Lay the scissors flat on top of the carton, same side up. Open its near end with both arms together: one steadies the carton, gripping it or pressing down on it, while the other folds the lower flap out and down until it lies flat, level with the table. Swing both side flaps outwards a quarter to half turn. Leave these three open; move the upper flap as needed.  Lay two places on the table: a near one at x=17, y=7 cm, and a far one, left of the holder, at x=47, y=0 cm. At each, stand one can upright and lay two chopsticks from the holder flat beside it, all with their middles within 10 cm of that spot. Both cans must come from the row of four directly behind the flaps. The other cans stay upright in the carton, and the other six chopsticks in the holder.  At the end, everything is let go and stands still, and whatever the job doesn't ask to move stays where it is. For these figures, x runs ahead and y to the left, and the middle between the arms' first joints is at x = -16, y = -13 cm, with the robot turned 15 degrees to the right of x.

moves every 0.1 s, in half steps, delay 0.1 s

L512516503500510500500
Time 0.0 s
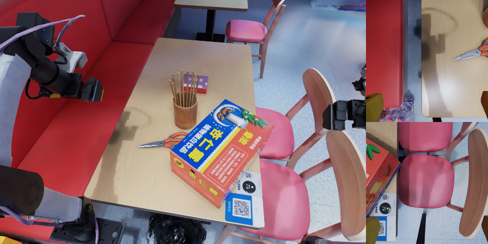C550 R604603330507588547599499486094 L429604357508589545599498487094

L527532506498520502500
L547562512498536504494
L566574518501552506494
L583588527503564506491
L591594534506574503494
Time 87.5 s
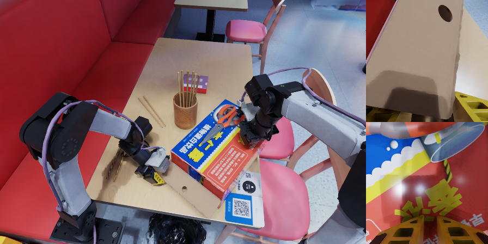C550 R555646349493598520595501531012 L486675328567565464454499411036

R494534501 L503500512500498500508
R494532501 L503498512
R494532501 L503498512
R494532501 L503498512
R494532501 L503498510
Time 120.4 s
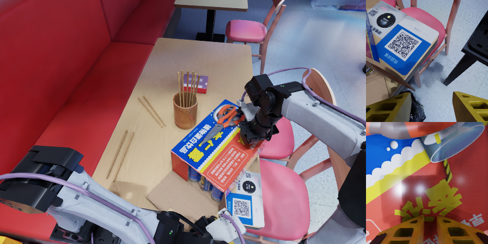C550 R555646349493598520595501531012 L530659278566567533547498412040

R494532501 L419504563505472506500
R494532501 L393502608505456506500
R494532501 L379500633507442505500
R494532501 L374504642507426507500
R494532501 L376508638507414509500
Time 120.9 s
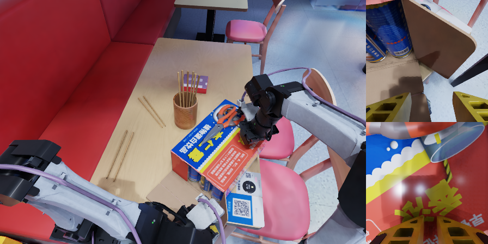C550 R555646349493598520595501531012 L516658294557567548567496426040

R494532501 L383512635505414510500
R494532501 L385510635507416511500
R494532501 L416504620507440509500
R494532501 L445500601507466507500
R494532501 L476496572507486507500
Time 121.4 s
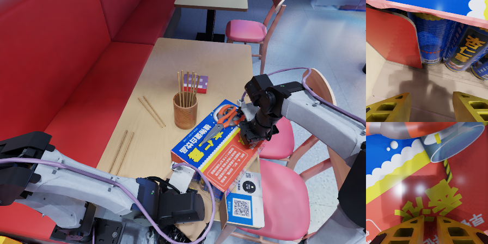C550 R555646349493598520595501531012 L501660318528569567593498463040

R494532501 L495498553507496507500
R494532501 L507502536503502508500
R494532501 L513504533503504508500
R494532501 L510502523501502506500
R494532501 L503500512501502506500
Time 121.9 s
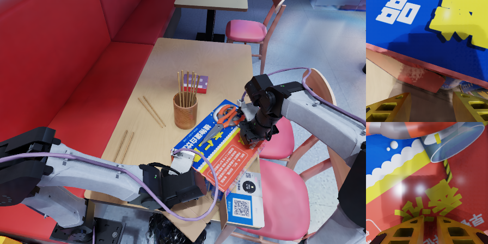C550 R555646349493598520595501531012 L503659327526567569594499466040

R494532501 L496500504
R494532501 L492502503501502506500
R494532501 L490504503501500506500
R494532501 L490504503501500506500
R494532501 L490504503
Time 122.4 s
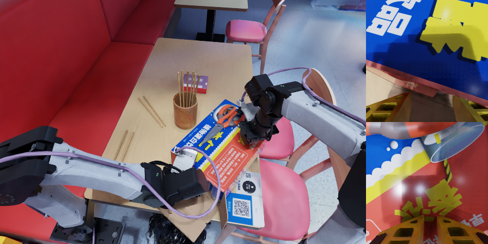C550 R555646349493598520595501531012 L504659327527567569594499465040

R494532501 L490504503
R494532501 L490504501
R494532501 L492504501
R494532501 L492504501
R494532501 L494502501
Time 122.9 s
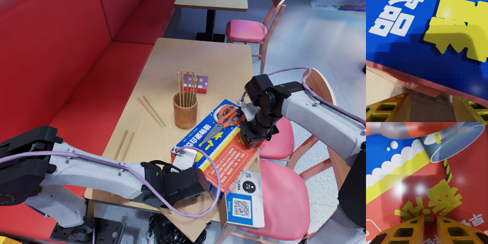C550 R555646349493598520595501531012 L503659327526568569594500465040

R494532501 L496502500
R494532501
R494532501
R494532501
R494532501 L493500507
R494532501 L489500513
R494532501 L479500516
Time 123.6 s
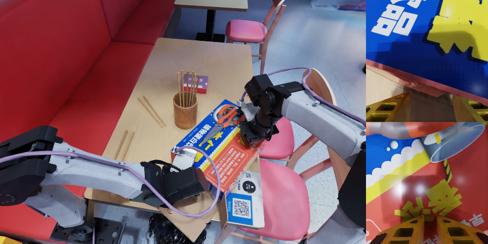C550 R555646349493598520595501531012 L501660329523568569594503466040

R494532501 L477498512
R494532501 L475494494499502494500
R494532501 L465492487
R494532501 L450492484
R494532501 L438492485506496501500
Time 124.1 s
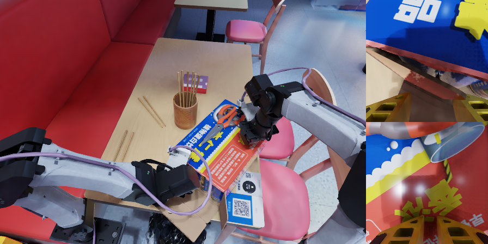C550 R555646349493598520595501531012 L498660326527570566593500462040

R494532501 L429494494506494501500
R494532501 L424494503506492501500
R494532501 L425496513506492501500
R494532501 L428496520504494502500
R494532501 L436498528
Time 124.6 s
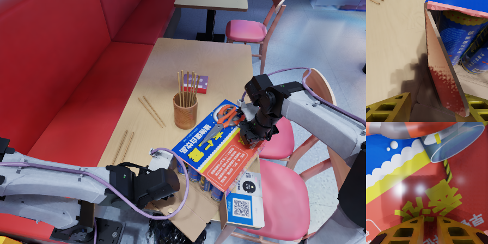C550 R555646349493598520595501531012 L484659326525568569594500465040

R494532501 L446500529
R494532501 L460502528
R494532501 L472504527498508502500
R494532501 L484502524500510500500
R494532501 L492500523500510496500
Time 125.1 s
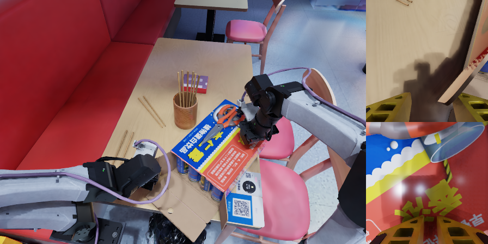C550 R555646349493598520595501531012 L472660333520569570595503469040

R494532501 L484496501501510494500
R494532501 L472494482501510494500
R494532501 L487492465503512494500
R494532501 L498500458502512496500
R494532501 L539504444506516497500
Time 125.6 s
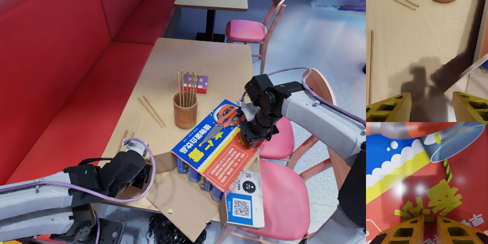C550 R555646349493598520595501531012 L470657330529565570593500462040

R494532501 L567506438510516497500
R494532501 L600498431515516491500
R494532501 L621484435522514482500
R494532501 L635466456525512466500
R494532501 L640458476526510456500
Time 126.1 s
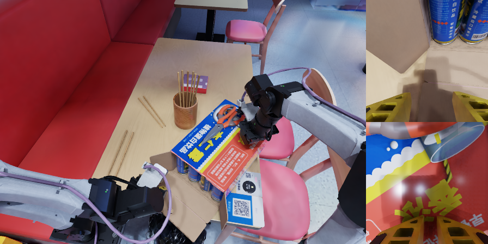C550 R555646349493598520595501531012 L486664315537564567582512443040

R494532501 L630458495524510452507
R494532501 L628460497524514456507
R494532501 L618460498522516458506
R494532501 L608462498523518460500
R494532501 L591462504523514460500
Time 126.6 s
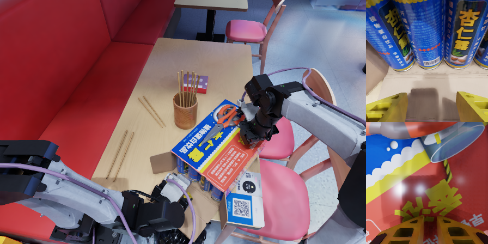C550 R555646349493598520595501531012 L504665315551550570578508438047

R494532501 L575466507525510460500
R494532501 L557470513525506460500
R494532501 L546470518525504462500
R494532501 L540464521523502460500
R494532501 L540460519523502460500
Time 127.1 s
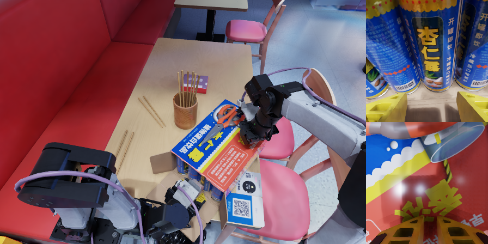C550 R555646349493598520595501531012 L513668317560534573575508434047

R494532501 L529458511515502465500
R494532501 L521456506509502471500
R494532501 L516454503506500473500
R494532501 L510466501502500482500
R494532501 L506478499501500488500
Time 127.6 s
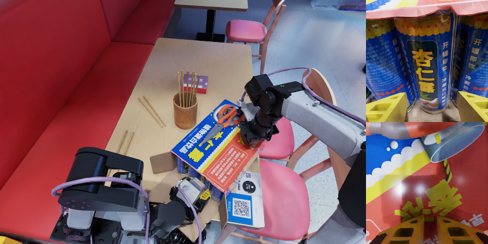C550 R555646349493598520595501531012 L516665318564522574575504434047

R494532501 L504484500501500490500
R494532501 L504486500501500492500
R494532501 L502490500501500494500
R494532501
R494532501
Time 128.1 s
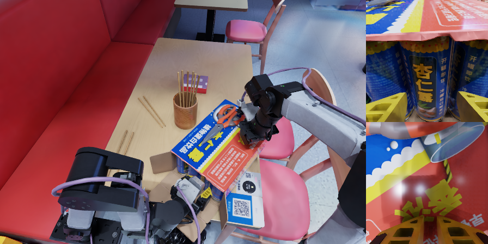C550 R555646349493598520595501531012 L517662318565518574575501434047

R494532501 L498506498
R494532501 L498506498
R494532501 L498504498
R494532501
R494532501
R494532501 L507500507
R494532501 L516500519500500500500
R494532501 L520494526500498496500
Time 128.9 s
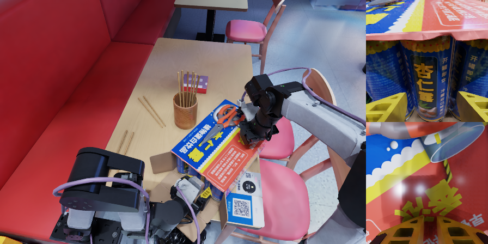C550 R555646349493598520595501531012 L517662319564518575576501435047

R494532501 L527488530499498494500
R494532501 L526480524499498490500
R494532501 L525478528501496490500
R494532501 L518482524501496492500
R494532501 L514484523499496492500
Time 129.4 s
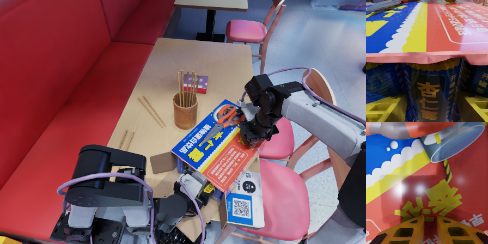C550 R555646349493598520595501531012 L519661322564517575576500435048

R494532501 L514484523499496492495
R494532501 L514484523499496492495
R494532501 L514484523499494492495
R494532501 L512484523501494492495
R494532501 L512484523501494492495
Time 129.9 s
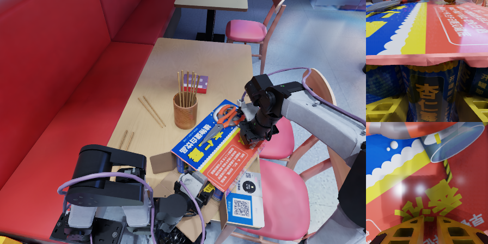C550 R555646349493598520595500531012 L520661322564517575576499435045

R494532501 L512484523499494492495
R494532501 L512484523499494492508
R494532501 L512484521499494492500
R494532501 L512484521499494492500
R494532501 L512484523499494492500
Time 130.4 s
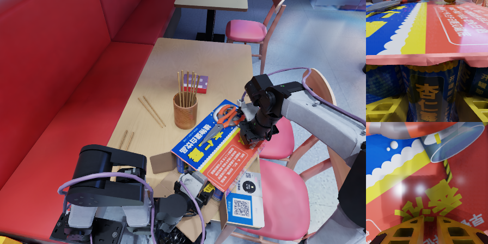C550 R555646349493598520595500531012 L520661322564517575576499435045

R494532501 L512484523499494492500
R494532501 L512484523499494492500
R494532501 L512484521499494492500
R494532501 L512484521499494492500
R494532501 L507492509500498498490
R494532501 L504498496500500502490
R494532501 L499500492
R494532501 L497500490
R494532501 L493500491
R494532501 L491500489
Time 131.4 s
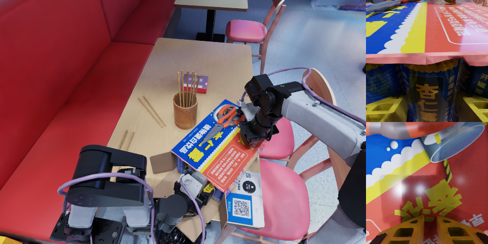C550 R555646349493598520595500531012 L519661322563517575576500436045

R494532501 L489502487
R494532501 L489502487
R494532501 L491502489
R494532501 L493502493
R494532501 L495502494
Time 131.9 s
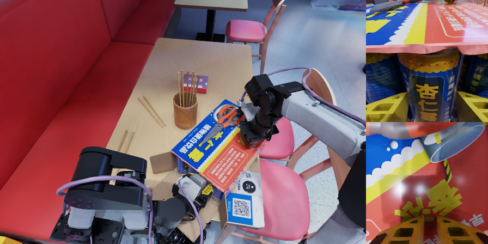C550 R555646349493598520595501531012 L518661320563516576577501436045

R494532501 L498502496
R494532501 L498502496
R494532501 L498502496
R494532501 L498502496
R494532501 L498502496
R494532501
R494532501
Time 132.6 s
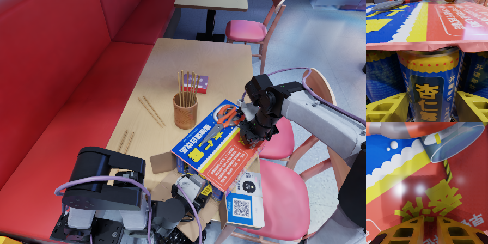C550 R555646349493598520595500531012 L517661320563517576577500436045

R494532501
R494532501
R494532501 L502502500500502500514
R494532501 L502502500500502500513
R494532501 L502500500500502500509
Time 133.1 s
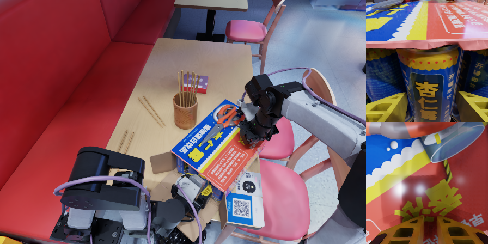C550 R555646349493598520595500531012 L517662320563518576577501436056

R494532501 L504496500
R494532501 L506494499
R494532501 L504494500
R494532501 L511492513
R494532501 L518492524
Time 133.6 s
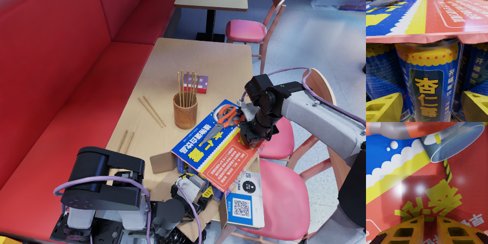C550 R555646349493598520595500531012 L517662319564518575576501435056

R494532501 L518492521
R494532501 L514494517
R494532501 L507498509500500502494
R494532501 L507498509500500502494
R494532501 L507496507500500502482
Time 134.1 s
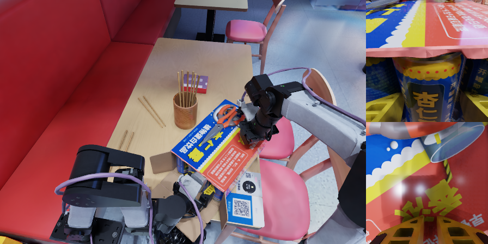C550 R555646349493598520595500531012 L519662321564518574576500435051

R494532501 L507494505502500500484
R494532501 L505494506502500500487
R494532501 L505494506502500500487
R494532501 L503494506500498498487
R494532501 L504478500501498492490
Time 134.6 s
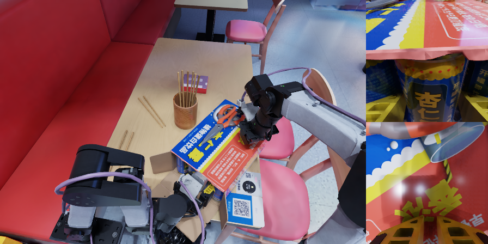C550 R555646349493598520595500531012 L519662321564519574575501434050

R494532501 L506462495501498484490
R494532501 L494464482501498484490
R494532501 L485466471501498484490
R494532501 L468474461501498488490
R494532501 L458484454499498490490
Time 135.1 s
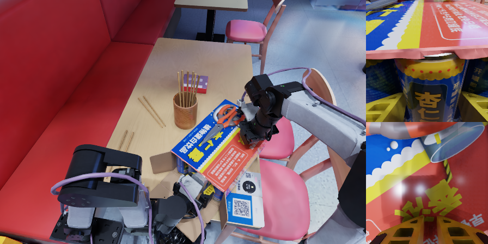C550 R555646349493598520595500531012 L517662317566519573574503433050

R494532501 L450486454499498492490
R494532501 L446486455497498494490
R494532501 L451462468498500496490
R494532501 L458440484499502494490
R494532501 L470414501499502492490
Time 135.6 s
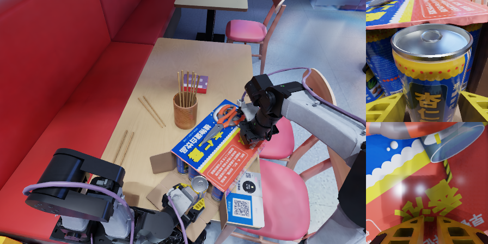C550 R555646349493598520595500531012 L511657309569520569570503429050

R494532501 L474410506499504494490
R494532501 L477414510500506502490
R494532501 L479418512501508508490
R494532501 L485416511501510510490
R494532501 L489406509501514508490
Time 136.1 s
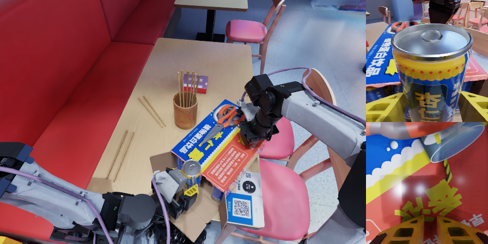C550 R555646349493598520595500531012 L506637312572517567568498427050

R494532501 L492420505501514508490
R494532501 L496436502501512508490
R494532501 L502466496501510508490
R494532501 L505482493500508504490
R494532501 L505482493
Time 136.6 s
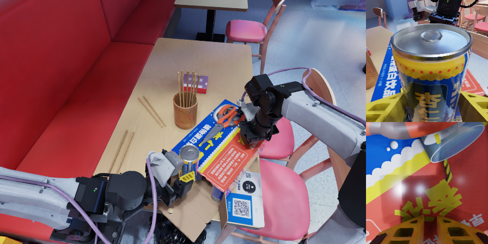C550 R555646349493598520595500531012 L504628314574523563564503423050

R494532501 L508472495501502490490
R494532501 L508462497501500484490
R494532501 L508458499500498482490
R494532501 L508458499500498482490
R494532501 L508460499500498482490
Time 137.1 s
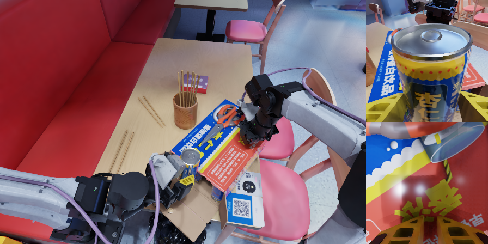C550 R555646349493598520595500531012 L504628313575524562563505422050

R494532501 L504468500501498486490
R494532501 L502480502501498490490
R494532501 L500492502
R494532501
R494532501 L500504500
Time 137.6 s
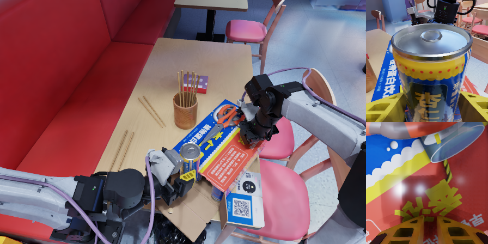C550 R555646349493598520595500531012 L505624314576518563564500423050

R494532501 L500508500
R494532501 L500508498
R494532501 L500508498
R494532501 L500508498
R494532501 L498508500
R494532501 L498508500
R494532501 L498508500
R494532501 L498508500
R494532501 L498508500
R494532501 L498508500
R494532501 L500506500
R494532501 L500506500
R494532501 L486506521500494502490
R494532501 L474506542500490502490
R494532501 L451504579500482502490
R494532501 L437500602500476502490
R494532501 L428500617498474504490
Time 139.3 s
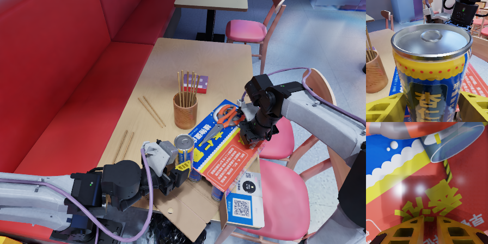C550 R555646349493598520595500531012 L498623326568517572573500431050

R494532501 L430504619498478504490
R494532501 L432510618499480506490
R494532501 L436506616498482504490
R494532501 L444510615500486500490
R494532501 L446502619504488496490
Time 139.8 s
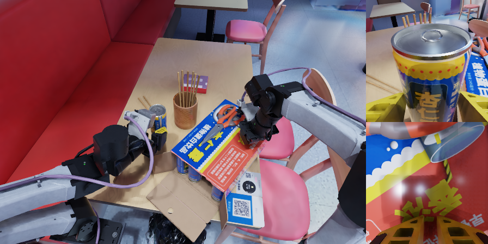C550 R555646349493598520595500531012 L478629354544525586589503454050

R494532501 L451498623509492491490
R494532501 L453494625515494489490
R494532501 L455488628521494486490
R494532501 L457478632525494486490
R494532501 L456472638529492487490
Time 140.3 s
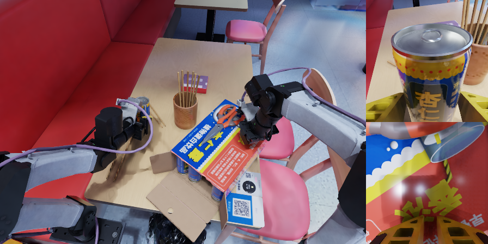C550 R555646349493598520595500531012 L462644378529534590595501469050

R494532501 L450470643531490489490
R494532501 L450478639531490491490
R494532501 L447488631527490492490
R494532501 L459506606526494494490
R494532501 L469520585524498494490
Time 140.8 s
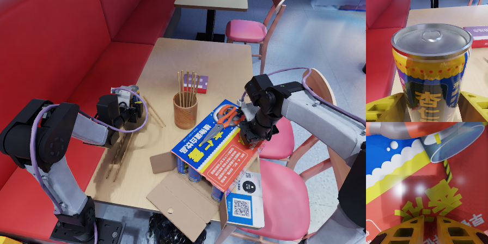C550 R555646349493598520595500531012 L449652403518529594598501481049

R494532501 L485528556522502496490
R494532501 L494532541520506496490
R494534501 L500512528520506496490
R494532501 L502496524520506496490
R494532501 L503504514514504497490
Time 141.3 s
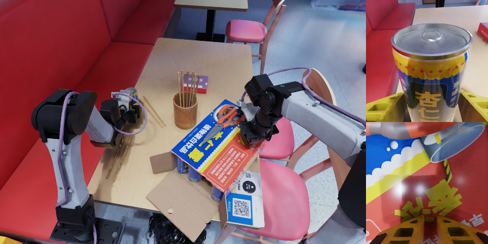C550 R555646349493598520595500531012 L446662410518523596598501482049

R494532501 L503512510510504499490
R494532501 L501510508506504499490
R494532501 L500510504
R494532501 L500510502
R494532501 L500510502
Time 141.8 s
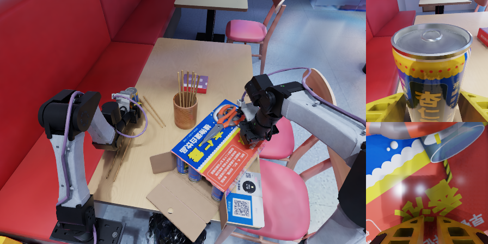C550 R555646349493598520595500531012 L446663410518519596598501481049

R494532501 L500510502500504498535
R494532501 L500510502500504498535
R494532501 L502512502498504498523
R494532501 L502522498492502501500
R494532501 L502524496490500501500
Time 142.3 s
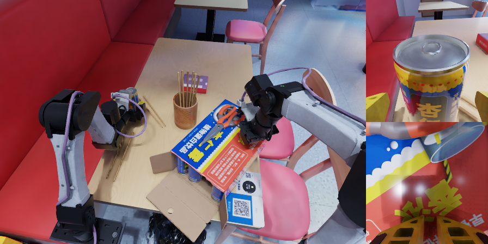C550 R555646349493598520595500531012 L446661411520516597598501480083

R494532501 L500520496492500501500
R494532501 L495510470492500501500
R494532501 L489498447492500501500
R494532501 L492472408488502503500
R494532501 L498434390492506503500
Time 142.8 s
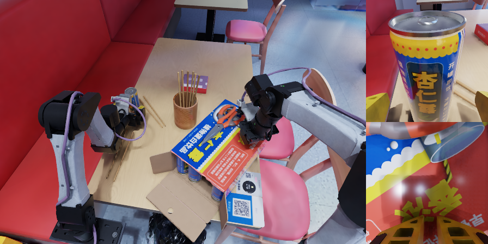C550 R555646349493598520595500531012 L445665404520523595598500479083

R494532501 L517412400490512505500
R494532501 L532428413483516508500
R494532501 L543460422471518511500
R494532501 L549492415461520513500
R494532501 L548510409453520514500
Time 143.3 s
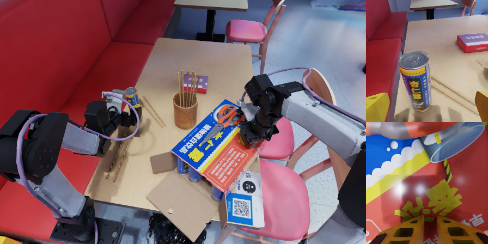C550 R555646349493598520595500531012 L450643389527524593596503471083

R494532501 L544512410451518516500
R494532501 L544500408453518516500
R494532501 L546486410455518516500
R494532501 L555484391457520516500
R494532501 L563486372457520518500
